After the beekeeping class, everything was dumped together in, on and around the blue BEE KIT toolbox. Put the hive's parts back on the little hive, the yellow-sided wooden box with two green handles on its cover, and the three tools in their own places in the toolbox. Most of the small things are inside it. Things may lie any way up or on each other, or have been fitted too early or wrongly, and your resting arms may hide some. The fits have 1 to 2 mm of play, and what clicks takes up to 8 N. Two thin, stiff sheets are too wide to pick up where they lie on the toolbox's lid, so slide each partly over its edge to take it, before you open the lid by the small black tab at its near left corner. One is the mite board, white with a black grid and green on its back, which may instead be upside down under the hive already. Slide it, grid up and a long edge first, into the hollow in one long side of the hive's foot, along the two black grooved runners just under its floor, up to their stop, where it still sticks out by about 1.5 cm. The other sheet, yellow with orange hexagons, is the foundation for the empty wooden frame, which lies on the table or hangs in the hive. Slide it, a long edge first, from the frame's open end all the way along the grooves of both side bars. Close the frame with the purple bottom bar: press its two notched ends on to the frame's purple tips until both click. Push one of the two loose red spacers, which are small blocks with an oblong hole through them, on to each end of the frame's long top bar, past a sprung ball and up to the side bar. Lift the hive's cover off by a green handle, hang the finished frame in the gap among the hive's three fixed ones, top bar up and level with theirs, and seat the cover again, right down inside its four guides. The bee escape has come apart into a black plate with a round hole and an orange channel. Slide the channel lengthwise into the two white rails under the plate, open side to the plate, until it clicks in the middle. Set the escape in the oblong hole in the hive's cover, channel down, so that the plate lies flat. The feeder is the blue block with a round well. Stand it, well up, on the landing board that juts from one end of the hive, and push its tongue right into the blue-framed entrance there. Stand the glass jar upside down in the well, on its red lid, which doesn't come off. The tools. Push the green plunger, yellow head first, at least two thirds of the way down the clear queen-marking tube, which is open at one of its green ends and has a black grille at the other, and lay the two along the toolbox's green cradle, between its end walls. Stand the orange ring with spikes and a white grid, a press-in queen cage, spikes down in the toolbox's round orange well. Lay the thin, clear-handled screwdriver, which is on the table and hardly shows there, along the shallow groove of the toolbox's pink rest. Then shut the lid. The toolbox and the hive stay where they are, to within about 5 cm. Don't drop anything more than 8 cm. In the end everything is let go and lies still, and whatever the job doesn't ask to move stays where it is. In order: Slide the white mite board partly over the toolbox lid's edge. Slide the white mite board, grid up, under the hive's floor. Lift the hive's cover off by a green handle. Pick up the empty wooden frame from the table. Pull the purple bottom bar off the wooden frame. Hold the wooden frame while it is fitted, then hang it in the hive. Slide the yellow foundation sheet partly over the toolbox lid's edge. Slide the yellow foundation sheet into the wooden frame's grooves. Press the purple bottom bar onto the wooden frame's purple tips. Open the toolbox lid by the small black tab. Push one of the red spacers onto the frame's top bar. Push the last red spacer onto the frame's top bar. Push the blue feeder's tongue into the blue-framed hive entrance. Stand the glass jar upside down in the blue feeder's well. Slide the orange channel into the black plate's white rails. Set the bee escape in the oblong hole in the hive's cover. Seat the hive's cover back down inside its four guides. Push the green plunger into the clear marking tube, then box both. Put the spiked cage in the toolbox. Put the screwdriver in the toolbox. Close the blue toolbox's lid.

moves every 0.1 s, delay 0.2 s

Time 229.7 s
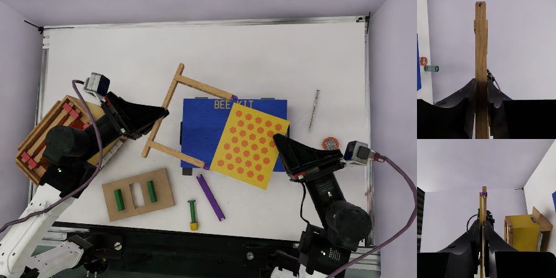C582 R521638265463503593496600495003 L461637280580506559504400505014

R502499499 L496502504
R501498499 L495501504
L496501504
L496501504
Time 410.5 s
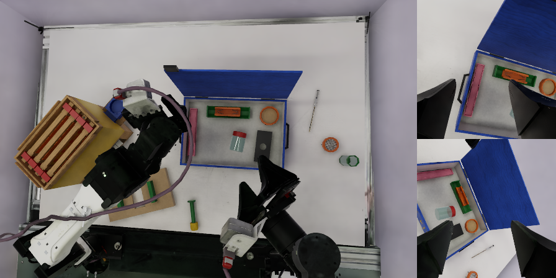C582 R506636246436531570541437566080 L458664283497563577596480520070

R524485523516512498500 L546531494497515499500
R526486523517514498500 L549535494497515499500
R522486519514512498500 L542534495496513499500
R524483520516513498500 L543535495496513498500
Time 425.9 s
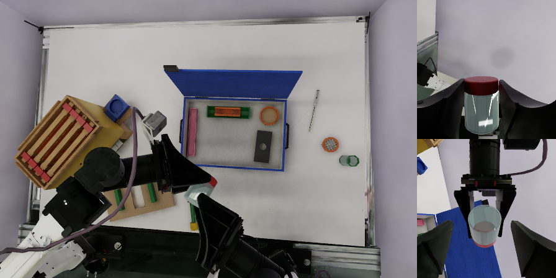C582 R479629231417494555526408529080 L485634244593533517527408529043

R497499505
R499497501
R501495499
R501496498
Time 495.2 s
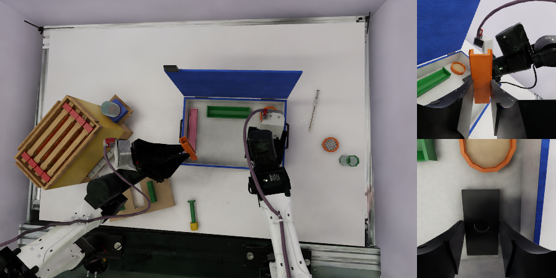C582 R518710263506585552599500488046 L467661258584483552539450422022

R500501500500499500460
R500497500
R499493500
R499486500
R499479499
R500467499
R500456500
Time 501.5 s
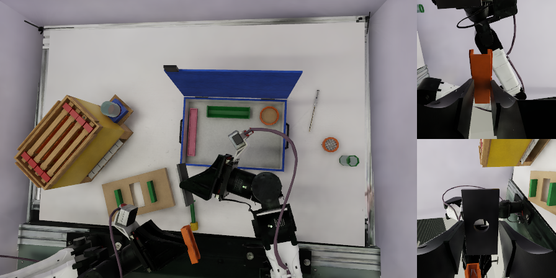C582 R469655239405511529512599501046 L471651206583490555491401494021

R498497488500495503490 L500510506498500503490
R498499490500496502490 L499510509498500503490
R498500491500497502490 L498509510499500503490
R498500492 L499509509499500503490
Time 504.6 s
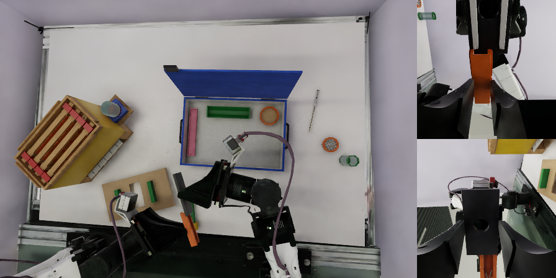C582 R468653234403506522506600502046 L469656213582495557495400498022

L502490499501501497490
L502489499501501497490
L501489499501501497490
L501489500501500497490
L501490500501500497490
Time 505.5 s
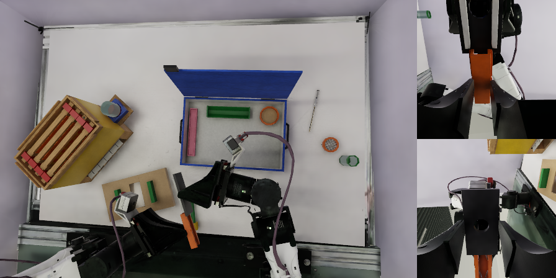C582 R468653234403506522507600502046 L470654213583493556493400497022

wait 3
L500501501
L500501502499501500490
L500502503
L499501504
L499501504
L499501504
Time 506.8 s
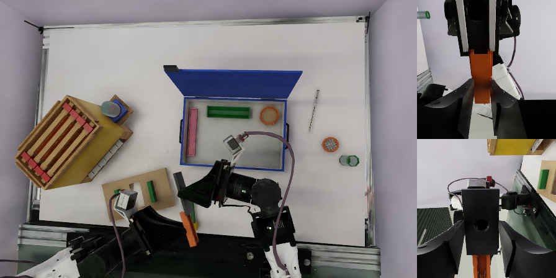C582 R468653235403506523507600502046 L470653214583492555493400497022

L500501502
L500501502
L500501502
L500501502
L500501502
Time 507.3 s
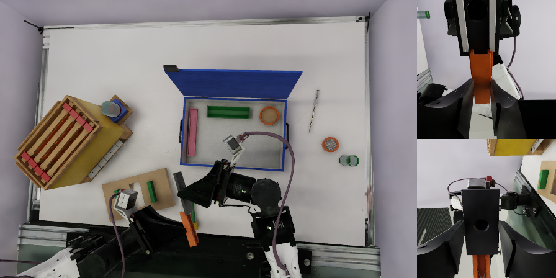C582 R468653235403506523507600502046 L470653214583492555493400497021

L500501502
R500499498 L500501502
L500501502
hold
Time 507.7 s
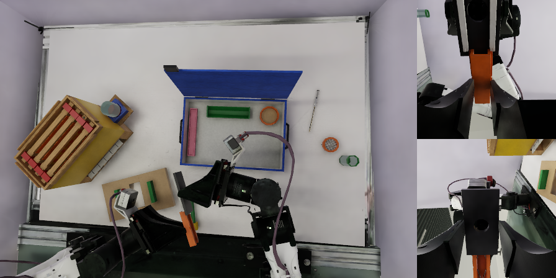C582 R468653235403506523507600502046 L470653214584493555492400498021

L500501501
R500499498 L501502499
R500499498 L501502498
R500499498 L502502497
R500499498 L502502497
R500499498 L501502498
R500499498 L501502499
R500499498 L501502499
R500499498 L501502499
L500502499
L500502499
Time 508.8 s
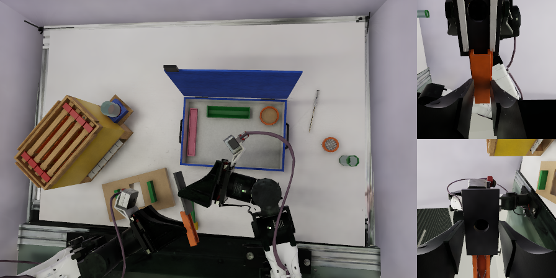C582 R468653235403506523507600502046 L470653214583492555492400498021

L500502500
L500502500
hold
hold
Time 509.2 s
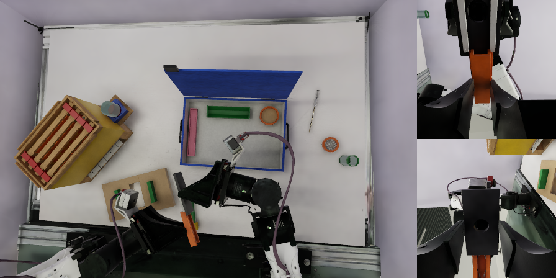C582 R468653234403506523507600502046 L470653214583492555492400498021

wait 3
L501502500
L500502502
L500502503
L500502504
L500502504
L499502505
L498501506
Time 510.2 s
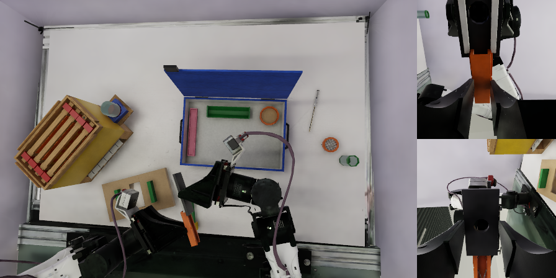C582 R468653234403506522507600502046 L470654214583492555492400498021

L498501505
L498501505
L499501504
L499501504
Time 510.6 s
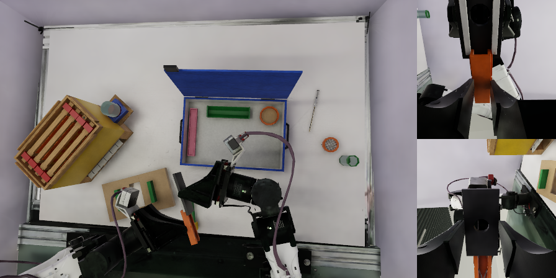C582 R468653234403506523507600502046 L470654215583492555492400498021

L499501504
L499501504
L499501504
L499501503
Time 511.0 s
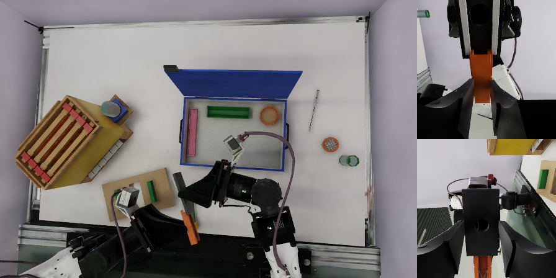C582 R468653235403506523507600502046 L470654215584492554492400498021

L499501502
L499501502
L499501502
hold
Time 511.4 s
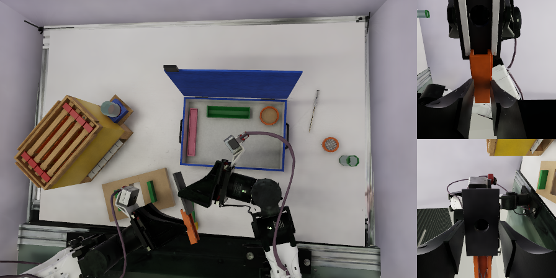C582 R468653235403506523507600502046 L470654215584492554492400498021

hold
L501501499
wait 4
L499501502
L498501505
L496501509
L494501514
L494501515
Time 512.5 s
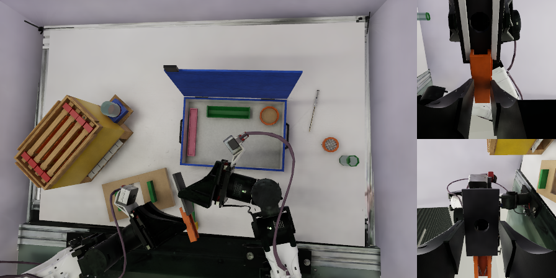C582 R468653234403506523507600502046 L469654217583492555492400498021

L494501513
R500500502 L495501512499503501490
R500500502 L495501513499503501490
R500500502 L495501513499503501490
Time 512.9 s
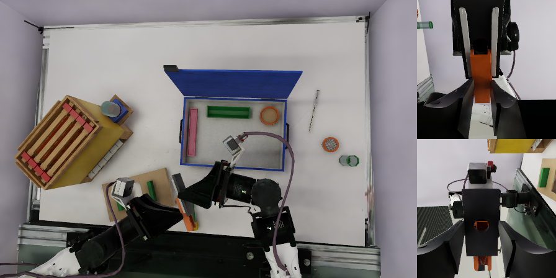C582 R468653234403506522507600502046 L467654223582493557493400497021

L494500515
L495500510
L496500510
L496500508
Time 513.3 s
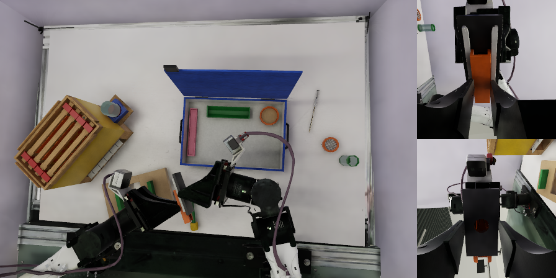C582 R468653234403506523507600502046 L466654227583494556494400498021

L496500510
L496500507
L497500507
L496500507
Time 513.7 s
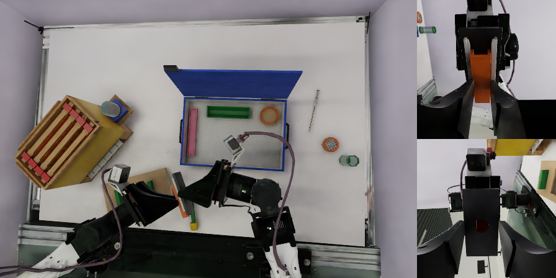C582 R468653235403506524507600501046 L465654230583494556494400498021

L496500509
L496500510
L497500506
L498500504
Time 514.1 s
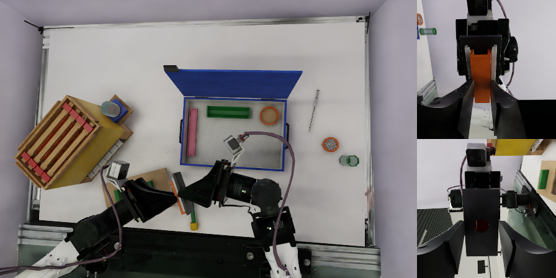C582 R468653235403506523507600501046 L464654232583494556494400499021

L498500502
hold
hold
L499500501500500499516
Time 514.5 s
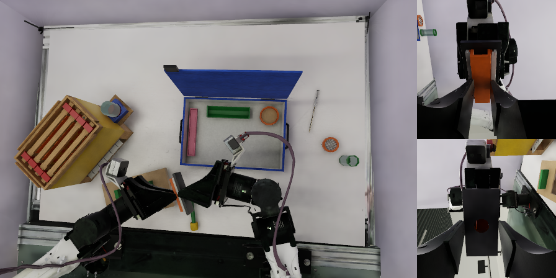C582 R468653235403506523507600501046 L463654233583494556494400499021

L499500501500500499516
L499500501500500499515
R501501505501503499490 L499497498
R501501506501503499490 L500496497
R501501506501503499490 L500496497
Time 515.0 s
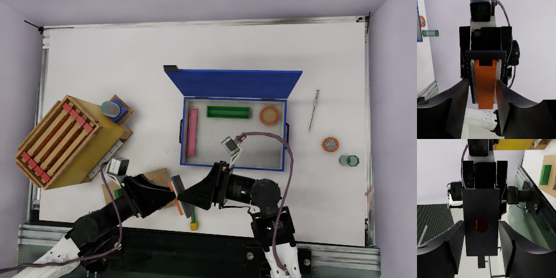C582 R468653233402506520506600501046 L463655234583495556495400499036

R501501506500503499490 L500496497
R501501506500503499490 L498497496
R501501506500503499490 L496498496
R501500505500503499490 L494498495
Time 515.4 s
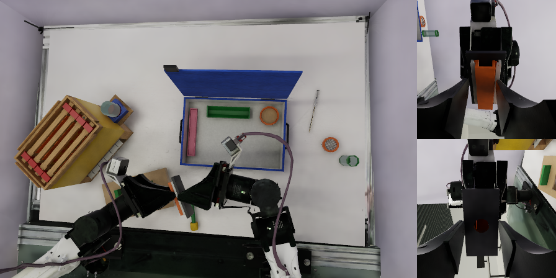C582 R468653233402506520506600502046 L463655234583495556495400499036

R501500505499503500490 L492499494
R501499505 L493498494
R500498504 L495497495
R500498503 L497497496
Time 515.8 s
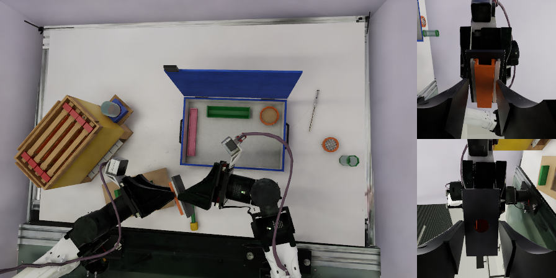C582 R468653233402507520507600502046 L462655234582495556494400500036

R500498501 L498498496
R500497501 L498498496
R500498500 L498498496
R500498500 L498498496
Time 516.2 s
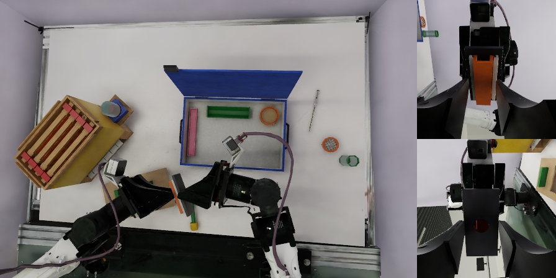C582 R468653234403507522507600502046 L462655234582495557494400500036

L499498497
L500499498
hold
hold
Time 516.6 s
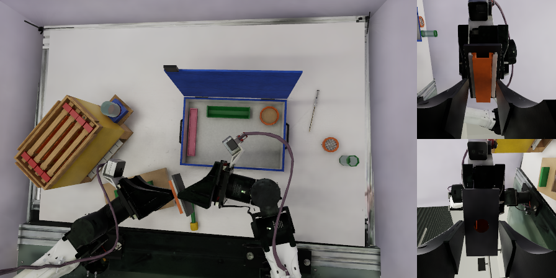C582 R468653234403506522507600501046 L461654233582494557493400499036

hold
hold
hold
L495501498
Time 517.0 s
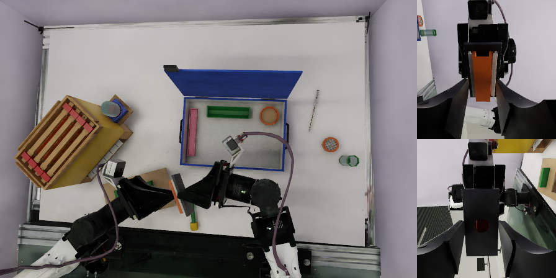C582 R468653234403506522507600502046 L461654233583493556493400499036

L491502496
L491501496
L491500496
L493503496
L493507496
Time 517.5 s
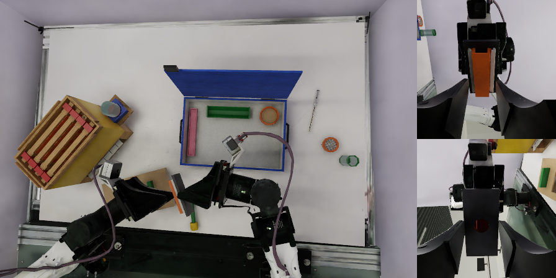C582 R468653234403506522507600502046 L459654232582492556492400498036

L492508496498500503500
L493507497498500503500
L492507497498500503500
L496508498498500503500
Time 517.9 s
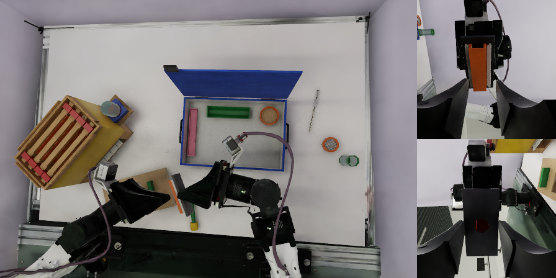C582 R468653234403506522507600502046 L456653231582491556491400497036

L498509499497500503500
L501509500497501503500
L501509500497501503500
L501507501498500502500
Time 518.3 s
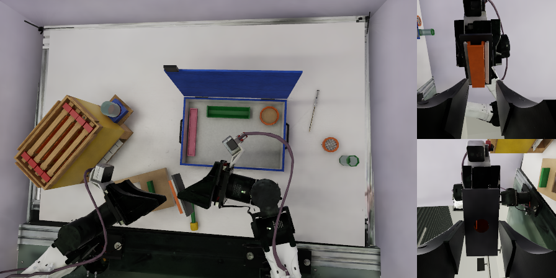C582 R468653234403506522507600502046 L454653230582491556491400497036

L501507501498500502500
L501506501
L501506501
L501505501
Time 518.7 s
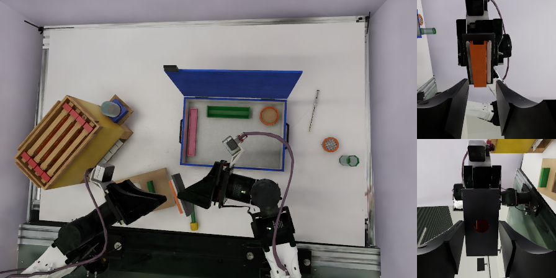C582 R468653234403506522507600502046 L454653230583492556492400497036

L501503501
L501502501
hold
hold
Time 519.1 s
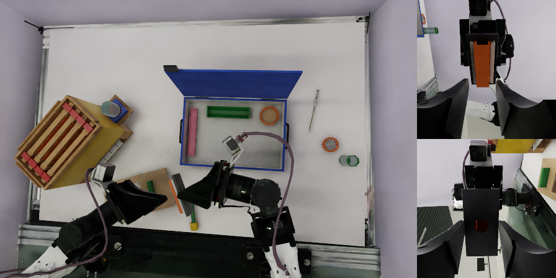C582 R468653234403506522507600502046 L454654230583493556493400498036

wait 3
L498496502500499501500
R500501500 L495493505500498502500
L489486510501497503500
L482476514503495504500
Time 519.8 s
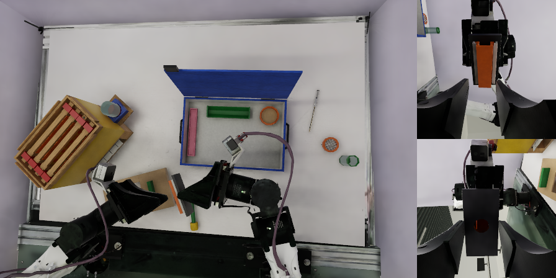C582 R468653234403506522507600502046 L454656230583495556494400500036

R495503501499500498490 L475466515504494505500
R490504502498500498490 L471463514504494507500
R481508503496501495490 L468468513503492510500
R472512502494501494490 L468474514502490513500
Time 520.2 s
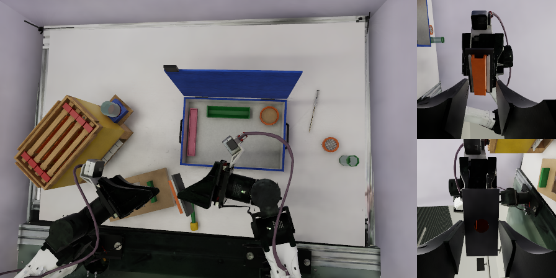C582 R468653234403506522507600502046 L449651235579498562498400499036

R464517500492501491490 L471484513502488516500
R461521500492502489490 L473489513501487517500
R468520501493503489490 L478495510501489515500
R469523499494503488490 L478495511502488514500
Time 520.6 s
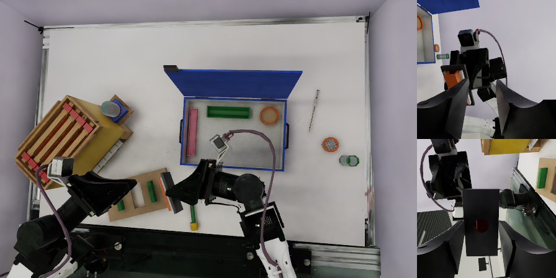C582 R459656234403513521512599497046 L439641241572502570508400495036

R468524496495503487490 L477493512503487513500
R464527493495502485490 L476488512504486513500
R464529488496502484490 L476483512505485513500
R466531487497502483490 L476481512505485514500
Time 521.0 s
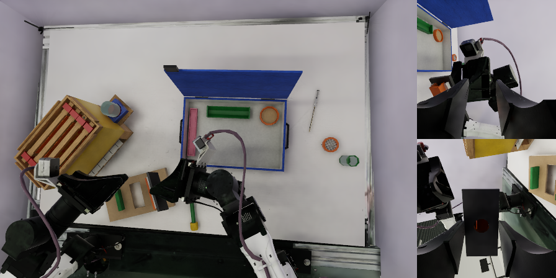C582 R448662233405525520523597491046 L434642244564511576521402496036

R468532486498502482490 L476482512505485514500
R478524490498502486490 L481486509504488511500
R479525489500502485490 L481487510503488512500
R480526486501502483490 L480486511502488514500
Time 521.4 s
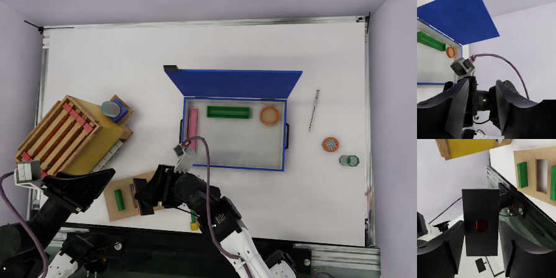C582 R438669229409538517536592488046 L430638246555514582531405495036

R476526483502500483490 L479482511503487514500
R474529480502500479490 L476478511504486517500
R476531483503501476490 L472481511503484520500
R479530487505503473490 L477485508502487516500
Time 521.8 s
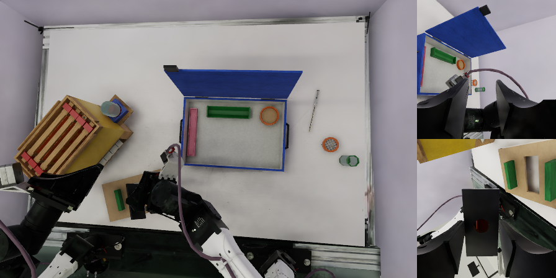C582 R430676225416551517550586489046 L425633249545516588541409495036

R483528489507503471490 L484490504501491511500
R491527491509503470490 L490499500500495507500
R497527493510503470490 L494500499500497504500
R502529495513502470490 L496495499501498502500
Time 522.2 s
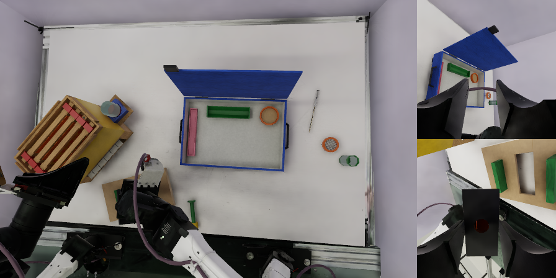C582 R419683219430569518569572493046 L419630253532520593555416499036

R504530497514501471490 L497493499
R505531502517499472490 L497492498
R506530507518498473490 L498492499
R506528510520497474490 L499494499
